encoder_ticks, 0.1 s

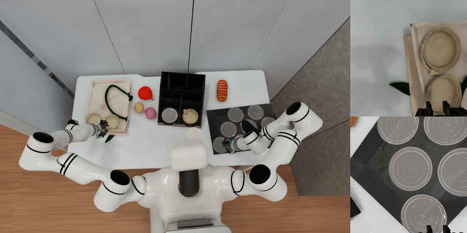R joints 64 64 -18 121 20 -35 -10, 211 -234 65, 13 13 -98, -70 -69 -18, 22. L joints -44 -39 2 -95 -107 9 84, 332 404 120, 34 -7 -94, 92 -19 34, 23. Camera -40 37 1278, 34 0 -94, -4 -100 -1
2777,2771,1840,3429,2276,1648,1935,22,1544,1605,2075,972,833,2148,3001,23

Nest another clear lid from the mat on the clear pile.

2772,2756,1825,3421,2268,1675,1920,23,1544,1605,2075,972,833,2148,3001,23
